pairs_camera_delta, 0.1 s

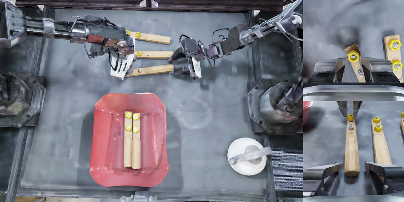R 74 -131 891, -85 24 47, -9 -94 31, 40. L -85 -114 865, -1 30 95, 25 -92 29, 18. Camera 831, 0 -30 -95

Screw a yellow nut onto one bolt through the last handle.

R: position x=+0 y=+0 z=+0 grip=-1 | L: position x=-4 y=+5 z=+5 rotation rx=-0.1 ry=+8.4 rz=+28.4 grip=-18
